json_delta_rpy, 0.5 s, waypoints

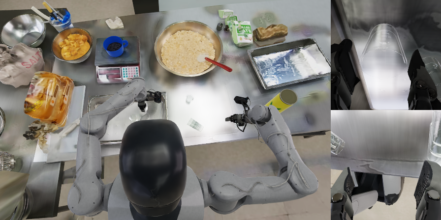R 373 -433 113, 19 32 -93, -6 -94 -34, 81. L 518 98 51, 0 0 -100, -100 1 0, 65. Camera 29 -46 1209, 36 0 -93, -4 -100 -2

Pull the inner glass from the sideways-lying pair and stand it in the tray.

{"right": {"position": {"x": 3.9, "y": -48.6, "z": -14.4}, "rotation": {"roll": -13.6, "pitch": 0.7, "yaw": 0.0}, "grip": 0.68}, "left": {"position": {"x": -0.3, "y": 0.2, "z": 7.9}, "grip": 0.55}}
